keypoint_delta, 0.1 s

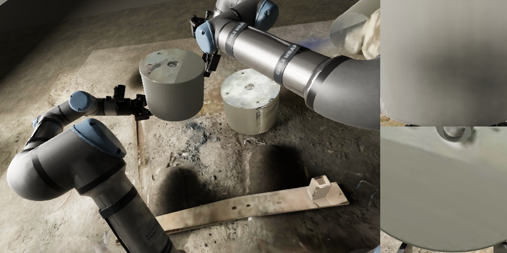R -75 522 694, -49 87 -5, -8 1 100, 88. L -304 646 667, 94 34 9, 10 0 -99, 56. Camera 848, -19 76 62, 97 24 0

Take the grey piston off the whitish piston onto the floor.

R477511497499500500498500500 L482513497499500504501501495
